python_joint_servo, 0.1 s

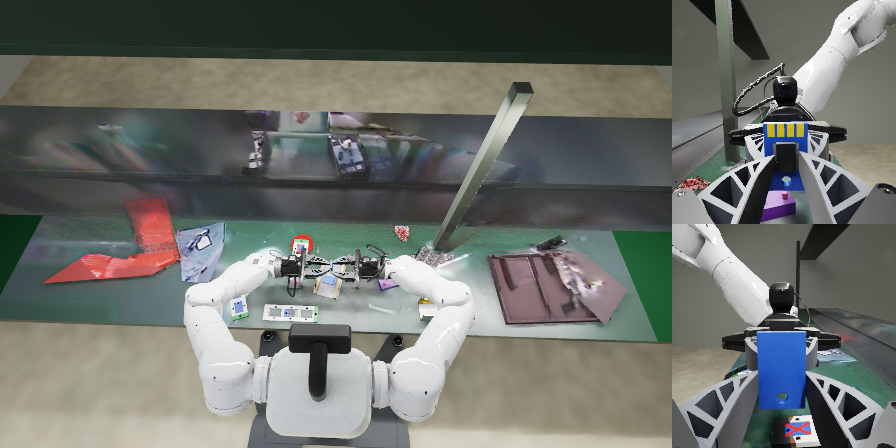R joints -25 -53 -27 -61 90 -45 59, 420 -13 186, 1 100 0, 100 -1 -2, 31. L joints 34 -55 12 -55 -90 -44 -69, 419 15 198, 1 -100 9, -100 0 1, 27. Camera -96 -41 1377, 51 2 -86, 3 -100 -1
right.servo_j([-0.445, -0.933, -0.464, -1.061, 1.577, -0.788, 1.035])
right.gripper.move(0.031)
left.servo_j([0.587, -0.958, 0.216, -0.958, -1.564, -0.760, -1.198])
left.gripper.move(0.027)

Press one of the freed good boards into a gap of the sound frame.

right.servo_j([-0.445, -0.933, -0.464, -1.062, 1.577, -0.787, 1.034])
right.gripper.move(0.017)
left.servo_j([0.617, -0.962, 0.149, -0.958, -1.510, -0.734, -1.194])
left.gripper.move(0.023)
